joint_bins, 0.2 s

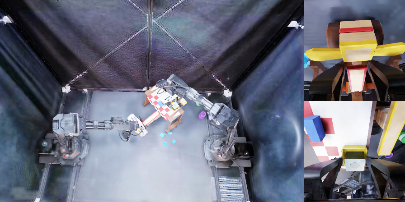R joints -39 18 -20 3 107 13, 231 -156 211, -21 -18 -96, 63 -77 1, 47. L joints 14 14 22 27 29 132, 157 18 59, 32 -38 -87, 77 64 0, 31. Camera -228 6 1245, 42 -3 -91, 1 -100 3

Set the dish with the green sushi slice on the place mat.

128 130 126 127 131 128 142 128 128 128 128 128 128 75
